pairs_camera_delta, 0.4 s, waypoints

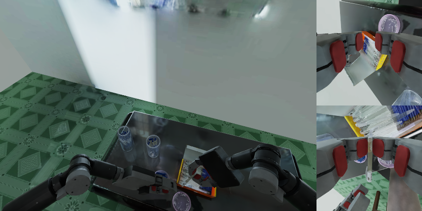R 176 354 764, -35 52 78, 53 80 -30, 9. L 60 381 683, 76 46 45, -64 48 59, 33. Base. Camera 927, 1 -67 -74

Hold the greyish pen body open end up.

R: position x=-12 y=-4 z=-2 rotation rx=+1.9 ry=-8.0 rz=-6.1 grip=-1 | L: position x=+12 y=+0 z=-1 rotation rx=-0.3 ry=+0.0 rz=-0.1 grip=+1 | base forward=+0 left=+0 turn_left=+0.0
